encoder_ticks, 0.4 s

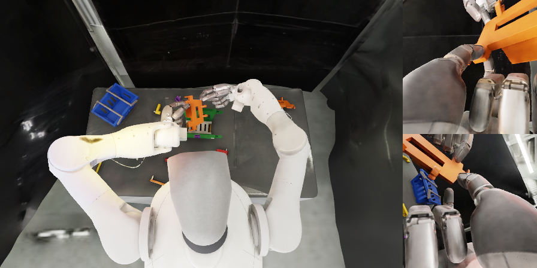R joints 94 -24 -31 47 20 49 -11, 533 -16 258, -47 87 11, -45 -35 82, 19, tips -46 -80 197, -43 -104 195, -25 -77 96, -5 -80 91, 13 -87 82. L joints 113 -41 -35 116 49 -57 18, 505 50 272, 57 -78 -26, 41 54 -74, 7, tips -40 87 191, -40 102 191, -25 77 98, -4 79 93, 14 85 83. Camera 47 2 1210, 32 -1 -95, -3 -100 0
3113,1778,1697,2579,2272,2601,1922,19,-46,-80,197,-43,-104,195,-25,-77,96,-5,-80,91,13,-87,82,3329,1579,1655,3364,2608,1402,2258,7,-40,87,191,-40,102,191,-25,77,98,-4,79,93,14,85,83

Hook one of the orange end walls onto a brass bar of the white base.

3108,1782,1697,2556,2275,2618,1916,21,-45,-80,196,-43,-104,195,-25,-77,96,-5,-80,91,13,-87,82,3329,1579,1655,3364,2608,1402,2258,0,-40,87,191,-40,102,191,-25,77,98,-4,79,93,14,85,83
